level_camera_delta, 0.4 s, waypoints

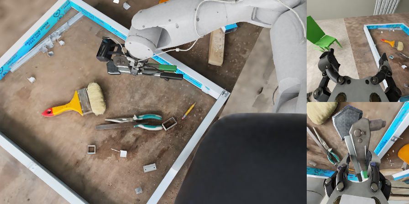R -57 826 403, -15 98 10, 28 -5 96, 49. L -366 686 -157, -68 27 68, 70 -4 71, 121. Camera 945, 0 95 32, 100 0 0

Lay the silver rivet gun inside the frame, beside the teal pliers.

R494538490501500499456
